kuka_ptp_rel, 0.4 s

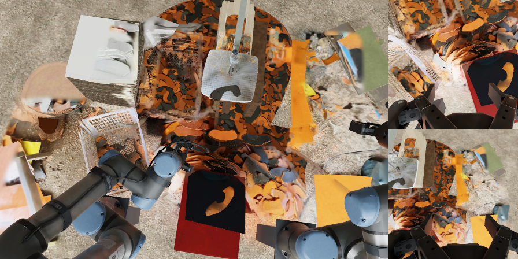R joints -72 -54 -112 -77 81 15, 376 -449 422, 47 -1 -88, 0 -100 1, 87. L joints -118 -76 -145 -37 95 -10, 251 127 85, 21 -2 -98, -31 -95 -5, 87. Camera 61 32 1258, 27 4 -96, 13 -99 0

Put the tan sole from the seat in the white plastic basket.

L: PTP_REL {A1 -12.19, A2 -22.94, A3 4.98, A4 13.14, A5 -0.76, A6 -8.08}
L: GRIP(82.6)
